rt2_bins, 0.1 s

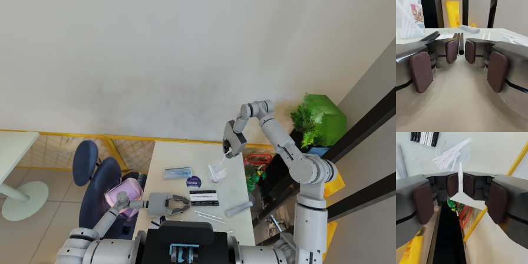R 589 -219 358, 14 2 -99, 91 38 14, 19. L 359 19 21, 8 -99 -12, -100 -8 -4, 25. Camera -53 -19 1335, 64 0 -77, 4 -100 3

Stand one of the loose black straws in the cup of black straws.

0 128 128 128 128 128 128 209 128 128 128 128 128 128 174
